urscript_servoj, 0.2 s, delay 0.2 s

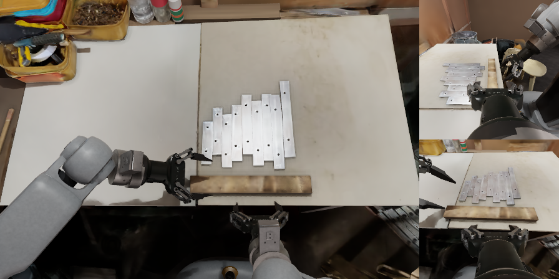R joints -51 56 -37 119 80 -21 78, 372 -70 30, 58 3 -81, 4 -100 -1, 98. L joints 36 -38 21 -92 -27 11 57, 424 47 115, 0 -82 -57, -100 0 0, 85. Camera 303 5 862, 28 6 -96, 2 -100 -6
servoj([-0.8934, 0.9688, -0.6494, 2.0844, 1.3971, -0.3745, 1.3530]) # right
rq_move(9) # right
servoj([0.6232, -0.6676, 0.3598, -1.6016, -0.4785, 0.1995, 1.0003]) # left
rq_move(42) # left

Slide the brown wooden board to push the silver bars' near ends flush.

servoj([-0.8844, 1.0088, -0.6474, 2.0360, 1.4003, -0.3722, 1.3586]) # right
rq_move(5) # right
servoj([0.6256, -0.6064, 0.3301, -1.6188, -0.5158, 0.1914, 1.0362]) # left
rq_move(33) # left
